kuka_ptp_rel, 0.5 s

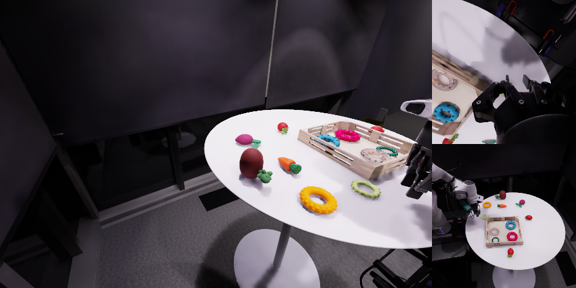R joints 5 -23 -5 -167 -4 145 -26, 334 8 65, 0 1 -100, -50 87 1, 42. Camera 275 565 378, 77 -40 -49, -47 -88 -3

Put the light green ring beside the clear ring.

PTP_REL {A1 4.08, A2 8.47, A3 -4.27, A4 9.22, A5 -0.19, A6 -0.84, A7 -16.41}
GRIP(42.2)
